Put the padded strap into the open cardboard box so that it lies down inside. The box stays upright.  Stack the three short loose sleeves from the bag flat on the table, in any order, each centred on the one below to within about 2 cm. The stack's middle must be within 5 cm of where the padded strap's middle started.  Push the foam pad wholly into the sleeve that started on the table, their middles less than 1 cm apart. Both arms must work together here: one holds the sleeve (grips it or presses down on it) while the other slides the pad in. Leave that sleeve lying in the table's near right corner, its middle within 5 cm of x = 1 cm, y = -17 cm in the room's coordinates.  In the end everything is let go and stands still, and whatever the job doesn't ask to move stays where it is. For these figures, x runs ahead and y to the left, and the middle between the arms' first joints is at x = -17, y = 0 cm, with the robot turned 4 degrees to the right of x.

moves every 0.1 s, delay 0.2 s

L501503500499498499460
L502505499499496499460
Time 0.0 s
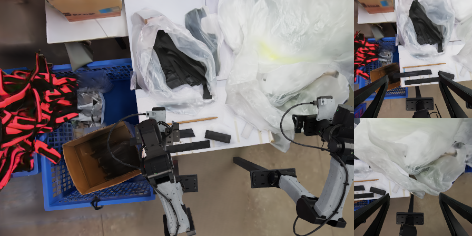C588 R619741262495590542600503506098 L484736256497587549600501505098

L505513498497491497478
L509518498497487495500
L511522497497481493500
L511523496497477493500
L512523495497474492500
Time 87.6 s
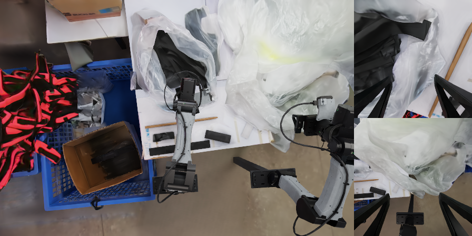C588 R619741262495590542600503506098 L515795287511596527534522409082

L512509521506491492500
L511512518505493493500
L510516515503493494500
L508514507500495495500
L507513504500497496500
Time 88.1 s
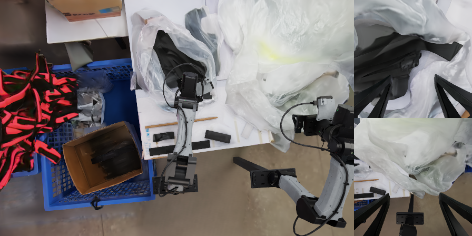C588 R619741262495590542600503506098 L518798299515589543546532417082

L507511505501498497500
L506513504500498497500
L505513503
L505511502
L505508501
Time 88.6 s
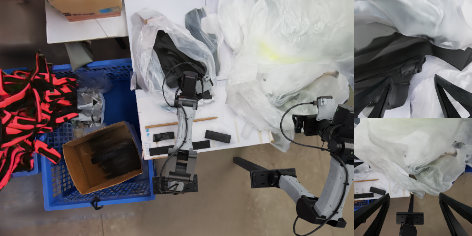C588 R619741262495590542600503506098 L519802302516588545550532419082

L504507502
L504508502
L503509501
L503507500
L503504499
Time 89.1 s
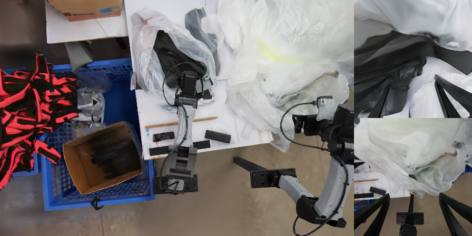C588 R619741262495590542600503506098 L519804303516588545550532419082

L504503499
L504503499
L503503499
L503502499
L502502500
L502501500
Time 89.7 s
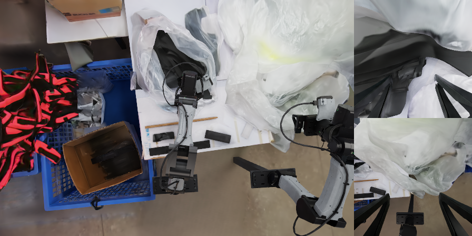C588 R619741262495590542600503506098 L519805303517588544550531419082

hold
hold
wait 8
L499500500502494498500
L499502501502488497500
L498505498501486497500
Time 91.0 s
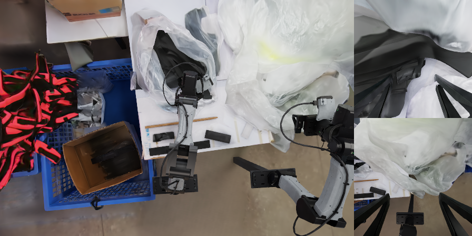C588 R619741262495590542600503506098 L520806303517587545552531420082

L496505499501486497500
L493502500500489499500
L493503500500492500500
L493504501500495501500
L494506501500497502500
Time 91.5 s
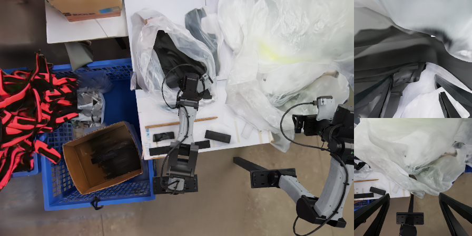C588 R619741262495590542600503506098 L520808303516586548563529427082

L494506499499497502500
L494505499499498502500
L494504499499498502500
L494503499499498502500
L494503499500498502500
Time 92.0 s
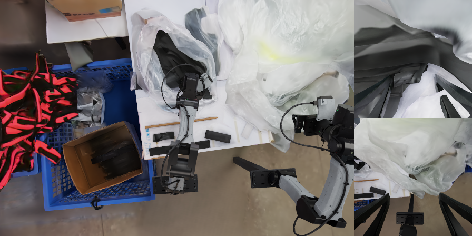C588 R619741262495590542600503506098 L520809304516586549564529428082

L494502499500498502500
L494502499
L495502498
L495502498
L496502498
L496501498499499502495
L497500497499499502495
L497499498499499502495
L497499498499500501495
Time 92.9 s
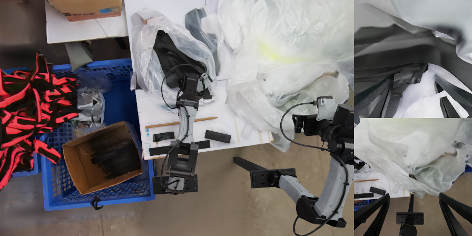C588 R619741262495590542600503506098 L520809304515586549564529429078

L498499498500500501495
L499499499500500501495
L499499498500500500495
L499499499500500500495
L500494498500500500495
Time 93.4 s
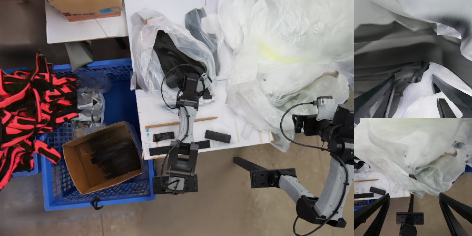C588 R619741262495590542600503506098 L519809304514586549564530429069

L502490497500501500495
L500478493500500500495
L499465492501499499495
L493448490503497498495
L489434490505494496495
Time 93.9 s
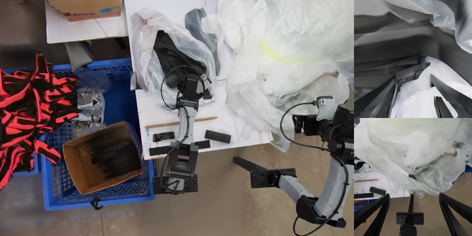C588 R619741262495590542600503506098 L518809299511590543564527428063

L485438487506491495507
L479448486506488494500
L479460484505487494500
L480475475502486494500
L480483471501485494500
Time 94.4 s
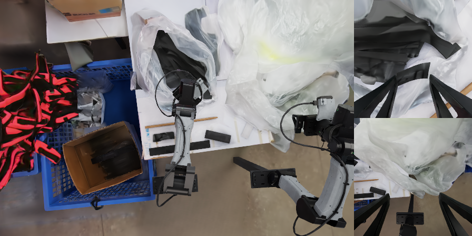C588 R619741262495590542600503506098 L511792290508589544572525435063

L479486467500484494500
L485486479502488494500
L486487480502487494500
L484489476502486494500
L481489468501484494500
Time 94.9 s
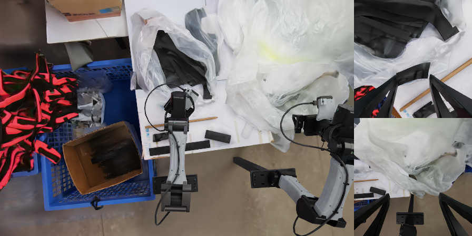C588 R619741262495590542600503506098 L503790278504591542582520447063

L486487479502488495500
L486489479502487495500
L485493475501486494500
L482495467500484494500
L484499469501483494500
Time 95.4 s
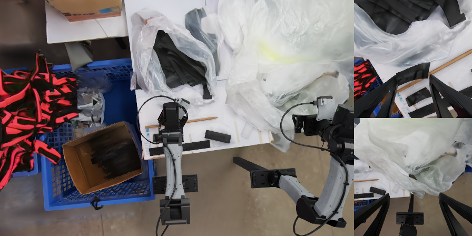C588 R619741262495590542600503506098 L495790264500593537591515462063

L487504469501483494500
L490507473501484494500
L492510476501485494500
L494511480501486494500
L496511483501487495500
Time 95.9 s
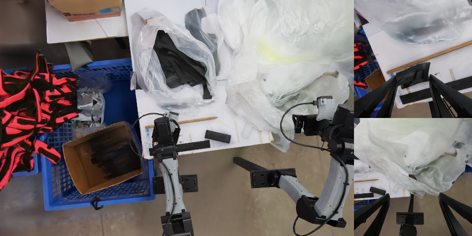C588 R619741262495590542600503506098 L488795249497594533598510482063

L497505491503490496500
L497503498504492497500
L497503501505494497500
L498504502505495498500
L499502502505496498500
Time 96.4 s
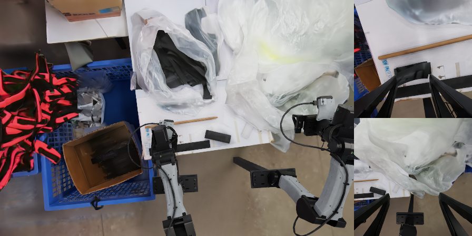C588 R619741262495590542600503506098 L487801242496596529600506493063

L499500504505496498500
L498498504505496498500
L498499506505497498500
L499500507505498498500
L500499508505499498500
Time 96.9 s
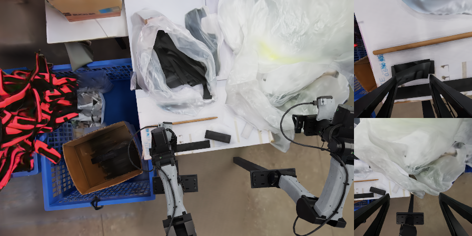C588 R619741262495590542600503506098 L486805240495596528600506497063

L500497508504499498500
L500496508504499498500
L500495509504499498500
L501495508504499498500
L501495508504499498500
L501496507503499498500
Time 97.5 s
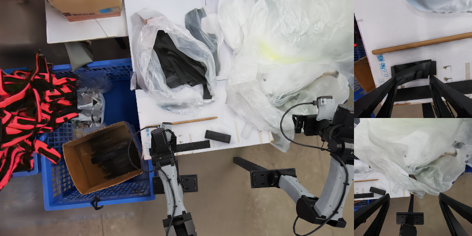C588 R619741262495590542600503506098 L486806240495595530600506497063

L501496506502500498500
L501496504
L500496504
L500496504
L499496504
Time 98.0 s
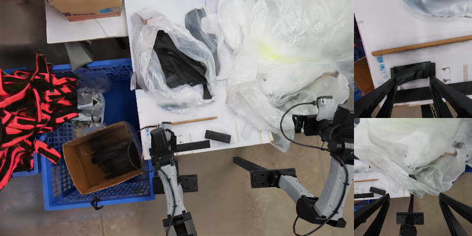C588 R619741262495590542600503506098 L486806241497595531600504498063

L499497503
L499498502
hold
hold
hold
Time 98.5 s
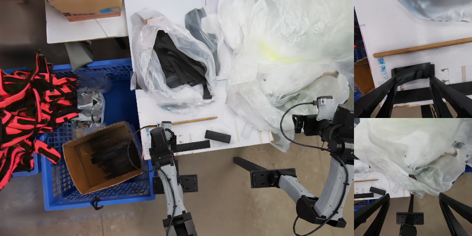C588 R619741262495590542600503506098 L486805242497595532600504498063

hold
L500503499500502501500
L500506498500503501500
L500507497500504500500
L501511493499505500500
L502514491498506500500
L504515489497506499500
L504514490497505499500
